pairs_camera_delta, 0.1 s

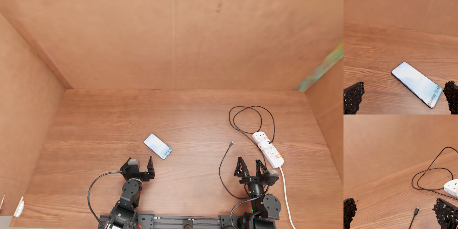R 333 199 730, 2 -86 52, 94 20 29, 93. L -144 208 788, 5 -69 72, 99 -8 -14, 93. Camera 934, -2 -47 -88

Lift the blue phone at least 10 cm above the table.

L: position x=+9 y=-28 z=+2 rotation rx=-5.9 ry=-3.0 rz=-12.9
